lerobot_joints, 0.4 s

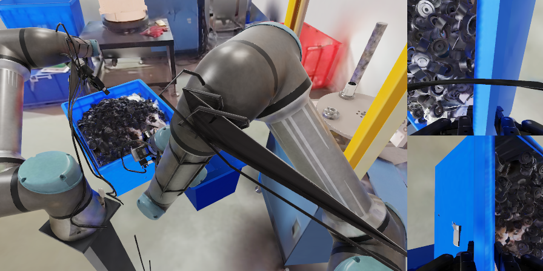R joints -11 -134 -112 18 75 106, 326 315 588, 37 60 -71, 38 60 70, 30. L joints 126 -30 50 -86 -126 66, 606 755 591, 6 -67 -74, 40 70 -60, 29. Camera -193 -134 1236, 69 29 -66, 38 -92 0
{"right_j1.pos": -10.7, "right_j2.pos": -134.2, "right_j3.pos": -111.8, "right_j4.pos": 18.4, "right_j5.pos": 75.1, "right_j6.pos": 105.9, "right_grip.pos": 34, "left_j1.pos": 125.9, "left_j2.pos": -29.5, "left_j3.pos": 50.5, "left_j4.pos": -85.9, "left_j5.pos": -125.6, "left_j6.pos": 66.5, "left_grip.pos": 34}

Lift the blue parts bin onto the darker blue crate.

{"right_j1.pos": -12.0, "right_j2.pos": -133.0, "right_j3.pos": -113.7, "right_j4.pos": 20.9, "right_j5.pos": 75.0, "right_j6.pos": 105.9, "right_grip.pos": 0, "left_j1.pos": 123.4, "left_j2.pos": -30.0, "left_j3.pos": 50.7, "left_j4.pos": -86.8, "left_j5.pos": -126.4, "left_j6.pos": 65.2, "left_grip.pos": 0}
